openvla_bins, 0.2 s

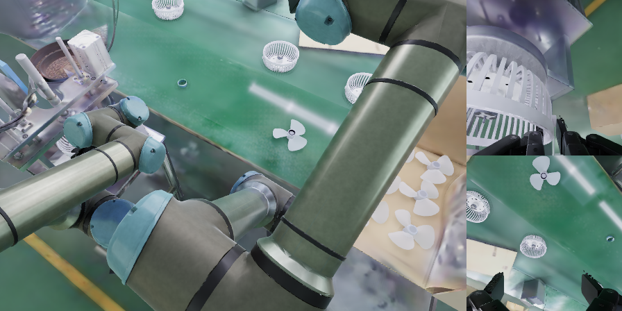R 187 -316 609, 1 -9 100, -99 17 2, 87. L -489 -3 869, -77 37 52, 10 88 -47, 18. Camera 864, 1 -53 -85

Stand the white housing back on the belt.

128 128 128 128 128 128 254 128 128 128 128 128 128 1
